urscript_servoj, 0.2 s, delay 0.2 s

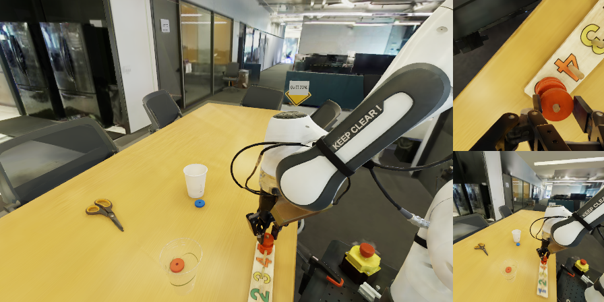R joints -2 -21 9 -170 5 150 26, 322 35 62, 1 1 -100, 41 91 1, 37. Camera 118 447 532, 60 -67 -44, -73 -68 4
servoj([-0.0299, -0.3716, 0.1632, -2.9701, 0.0941, 2.6226, 0.4575])
rq_move(143)

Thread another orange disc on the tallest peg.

servoj([-0.0352, -0.3484, 0.1662, -2.9745, 0.0891, 2.6415, 0.4619])
rq_move(254)
